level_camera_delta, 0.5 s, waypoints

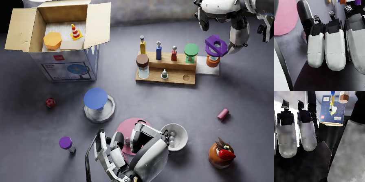R 155 569 447, -39 88 -29, 60 0 -80, 70, tips 37 120 70, 41 24 77, 22 73 5, 37 71 -9, 48 71 -25. L -67 652 237, -24 86 46, 92 4 40, 29, tips 44 -98 70, 44 -42 73, 22 -72 11, 34 -72 -3, 47 -70 -18. Camera 712, -7 88 47, 100 8 0

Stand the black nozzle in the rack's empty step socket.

R500500500500500500505t500499500i500500500l500500500 L494514491514499501497t500499500i500501500r500500500
